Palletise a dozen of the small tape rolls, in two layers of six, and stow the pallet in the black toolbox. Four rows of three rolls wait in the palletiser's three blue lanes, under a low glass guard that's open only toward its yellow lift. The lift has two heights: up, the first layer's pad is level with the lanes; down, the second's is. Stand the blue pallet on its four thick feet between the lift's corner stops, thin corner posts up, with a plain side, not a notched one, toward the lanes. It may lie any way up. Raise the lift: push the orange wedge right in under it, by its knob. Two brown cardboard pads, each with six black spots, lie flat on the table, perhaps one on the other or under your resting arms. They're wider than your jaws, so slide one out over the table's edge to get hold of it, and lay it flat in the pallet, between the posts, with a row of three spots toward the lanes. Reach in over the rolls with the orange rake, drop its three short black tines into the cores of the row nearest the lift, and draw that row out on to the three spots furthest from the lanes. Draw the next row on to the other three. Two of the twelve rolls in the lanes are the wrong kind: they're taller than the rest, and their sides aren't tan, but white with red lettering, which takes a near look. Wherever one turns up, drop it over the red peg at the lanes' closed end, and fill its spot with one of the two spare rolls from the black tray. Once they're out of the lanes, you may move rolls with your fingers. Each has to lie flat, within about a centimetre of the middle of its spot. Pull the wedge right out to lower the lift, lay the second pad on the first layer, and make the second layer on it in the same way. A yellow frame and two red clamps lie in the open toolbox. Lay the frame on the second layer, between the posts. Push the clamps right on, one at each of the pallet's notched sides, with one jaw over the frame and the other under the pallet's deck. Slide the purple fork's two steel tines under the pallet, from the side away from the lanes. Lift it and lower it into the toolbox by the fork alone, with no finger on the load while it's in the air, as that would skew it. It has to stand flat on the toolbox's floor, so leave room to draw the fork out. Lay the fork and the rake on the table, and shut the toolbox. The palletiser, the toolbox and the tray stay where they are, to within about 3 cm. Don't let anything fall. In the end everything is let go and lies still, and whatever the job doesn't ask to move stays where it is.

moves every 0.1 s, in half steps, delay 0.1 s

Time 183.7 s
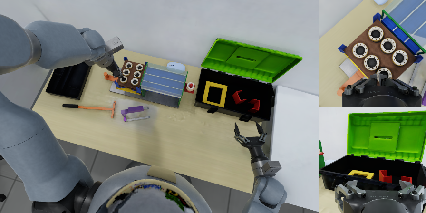C572 R596706298491531595600499510076e554687151 L452705354515598509550500414014e424560293

R487468464488482493462
R481464451484476494475e562444463
R489462462488480493486e553452469
R491468463483478493500 L496484495
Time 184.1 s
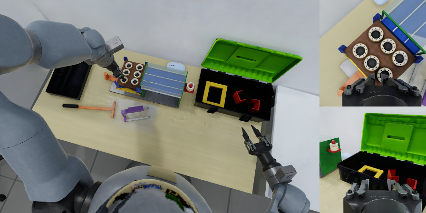C572 R594700291480539590597497522041e565679145 L452705354515598509550500414015e424559292

R489460457479472492500 L494464495
R503462470483474491500 L484444494504498499500
R510474484485480492500 L476436488505496496500
R515480487484482494500e584438510 L470434482503494497500
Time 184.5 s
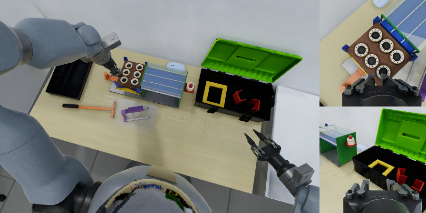C572 R592693284467551579591496540038e579669143 L451697353516598510551500414015e422556287

R510486493491490497500e557448502 L482460489
R522494504486490496500 L470482482506492492500
R527492513482482495500 L449488467511484486500
R535484521483482493500 L441488463511480486500
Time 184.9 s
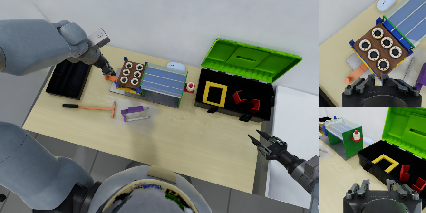C572 R595690284460560570586498551038e594659147 L444689350520597515556501417015e415551277

R542494535484490494500 L452490464511484486500
R545502553484494496500e587420568 L450490465511484486500
R547506559484496496500e585408575 L449490463511482486500e432504426
R536508535488498495500 L468492476508488491500e453506447
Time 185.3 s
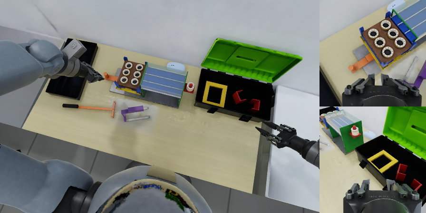C572 R602688292457569559582502558038e612645160 L433687344526593526566502425015e402550264

R528512540493502496500 L470494476508490491500
R523514558493506498500 L459490475509486489500
R528516565491508497500 L450490467509482487500
R521512544493506498500 L466492477508488491500
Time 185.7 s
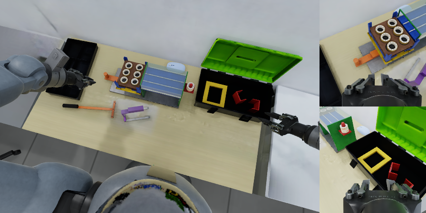C572 R607691303460573555583504556038e622632172 L424685339530589534573502432015e394550252

R513516544495512497500 L466494477508488491500e474508449
R505524559493518498500 L457490473511486488500e473508439
R500526563493518496500 L449490469512484486500
R503520539495512497500 L468494478507488489500
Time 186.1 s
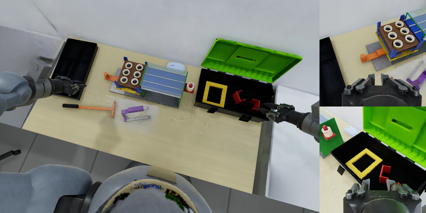C572 R609694315466576556588504547038e627619184 L416683334532584544580501439015e390551242

R491526532494516500500 L488498489501494496500
R481532549495528497500
R470530540495522497500
R457532532494522500500
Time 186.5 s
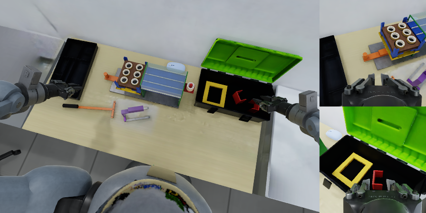C572 R608698325477578559595504531038e628609195 L413682332533582547582499443015e389552238

R456536536494530500500
R454528522496518499500
R454532514495518497500
R449538519495530497500e491474580
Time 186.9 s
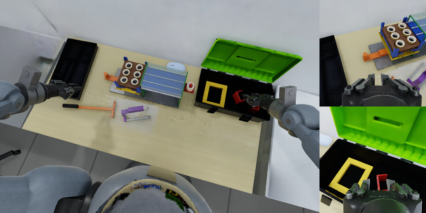C572 R601704331489580559599504513038e628604208 L413682332533582547582499443015e389552237

R447530512496518499500e490476570
R453538504494516500500
R459548504491526498500
R451544502491520498500
